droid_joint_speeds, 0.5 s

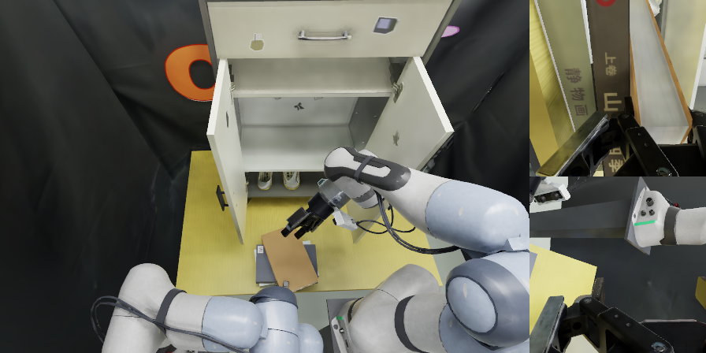R joints 37 -22 -29 -159 44 107 -41, 229 -80 473, -46 70 -54, -21 51 84, 88. L joints -96 78 -9 -109 91 82 -96, 160 -79 94, 99 -15 -1, 1 0 100, 42. Camera -87 -12 1343, 53 0 -85, -3 -100 -2

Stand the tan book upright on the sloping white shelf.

[-0.03, 0.90, -0.05, 0.40, 0.23, -0.81, -0.64, 0.00, -0.02, -0.19, -0.08, -0.16, -0.09, -0.08, 0.02, 0.98]
